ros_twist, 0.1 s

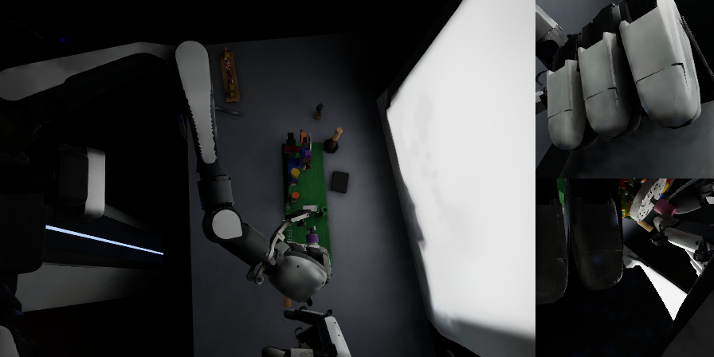R 371 -251 158, -80 58 -14, -48 -47 74, 89, tips 27 131 70, 32 14 79, 22 72 5, 35 72 -11, 50 70 -24. L 443 -103 163, 1 0 -100, 63 -78 1, 13, tips 37 -91 70, 37 -50 71, 19 -71 12, 34 -70 -2, 41 -78 -26. Camera 358 -130 866, 3 29 -96, 99 -11 0

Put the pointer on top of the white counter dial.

right_twist: {linear: {x: 0.000, y: 0.000, z: 0.000}, angular: {x: 0.00, y: 0.00, z: 0.00}}
right_gripper: {position: 0.094}
right_thumb: {thumb_x: 0.000, thumb_y: 0.000, thumb_z: 0.000}
right_index: {index_x: 0.000, index_y: 0.000, index_z: 0.000}
right_middle: {middle_x: 0.000, middle_y: 0.000, middle_z: 0.000}
right_ring: {ring_x: 0.000, ring_y: 0.000, ring_z: 0.000}
right_little: {little_x: 0.000, little_y: 0.000, little_z: 0.000}
left_twist: {linear: {x: 0.003, y: 0.008, z: -0.022}, angular: {x: -0.01, y: -0.03, z: 0.02}}
left_gripper: {position: 0.000}
left_thumb: {thumb_x: 0.000, thumb_y: 0.000, thumb_z: 0.000}
left_index: {index_x: 0.000, index_y: 0.000, index_z: 0.000}
left_middle: {middle_x: 0.000, middle_y: 0.000, middle_z: 0.000}
left_ring: {ring_x: 0.000, ring_y: 0.000, ring_z: 0.000}
left_little: {little_x: 0.000, little_y: 0.000, little_z: 0.000}
